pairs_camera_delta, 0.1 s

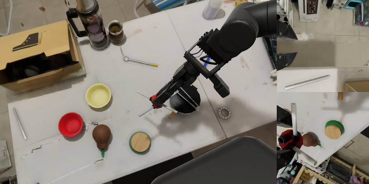R 65 29 645, -59 60 54, -34 42 -84, 48. L -641 190 705, -18 1 98, 94 -30 17, 29. Camera 862, 0 -31 -95

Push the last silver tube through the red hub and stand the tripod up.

R: rotation rx=+0.0 ry=+0.1 rz=-0.1 grip=-45 | L: position x=+17 y=-4 z=+19 rotation rx=-5.1 ry=+0.4 rz=-5.4 grip=+1
